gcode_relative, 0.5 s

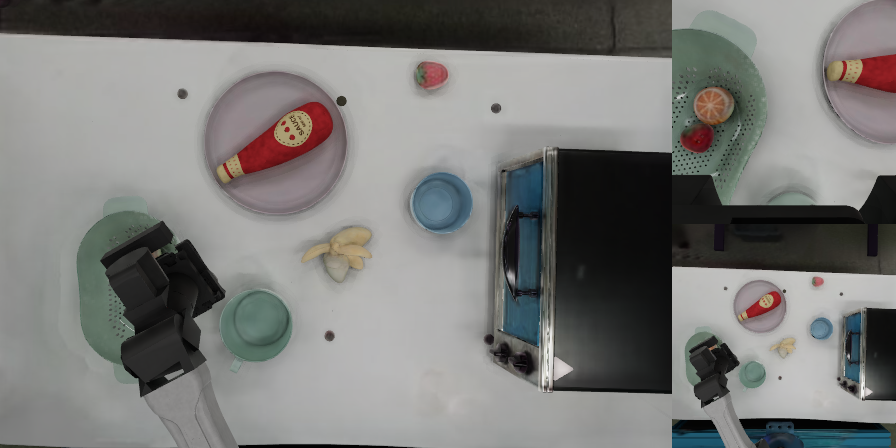R 428 214 160, 36 9 -93, 50 -86 10, 41. Camera 516 27 1046, 2 -2 -100, 2 -100 2

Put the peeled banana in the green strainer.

G91 G1 X15.5 Y-68.8 Z0.3 A-5.3 B2.9 C9.7 S41.5
